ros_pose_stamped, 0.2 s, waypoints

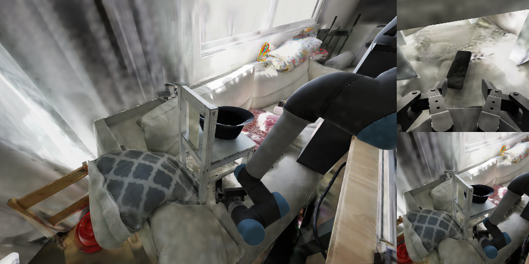R 286 506 81, 64 -45 -62, -65 -75 -13, 53. Camera 123 820 822, 52 -51 -68, -74 -67 -6
pose: {position: {x: 0.2855, y: 0.5055, z: 0.0812}, orientation: {x: 0.831, y: -0.342, z: 0.427, w: 0.098}}
gripper: {position: 0.0530}

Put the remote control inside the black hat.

pose: {position: {x: 0.2872, y: 0.5085, z: 0.0840}, orientation: {x: 0.831, y: -0.341, z: 0.429, w: 0.095}}
gripper: {position: 0.0529}
